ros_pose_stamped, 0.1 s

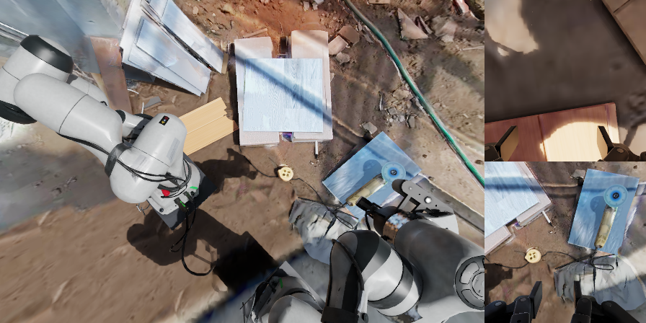R 339 -203 532, 31 16 -94, 21 -97 -10, 40. L -20 615 49, -1 6 -100, 41 91 6, 89. Camera 63 17 1199, 17 17 -97, 72 -69 0
right_pose: {position: {x: 0.3393, y: -0.2029, z: 0.5324}, orientation: {x: -0.980, y: -0.094, z: -0.165, w: 0.065}}
right_gripper: {position: 0.0401}
left_pose: {position: {x: -0.0201, y: 0.6152, z: 0.0492}, orientation: {x: -0.209, y: -0.977, z: -0.031, w: 0.010}}
left_gripper: {position: 0.0895}

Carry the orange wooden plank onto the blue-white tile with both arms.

right_pose: {position: {x: 0.3418, y: -0.1300, z: 0.4766}, orientation: {x: -0.980, y: -0.125, z: -0.115, w: 0.100}}
right_gripper: {position: 0.0399}
left_pose: {position: {x: 0.0026, y: 0.6163, z: 0.0503}, orientation: {x: -0.305, y: -0.952, z: -0.036, w: 0.022}}
left_gripper: {position: 0.0893}
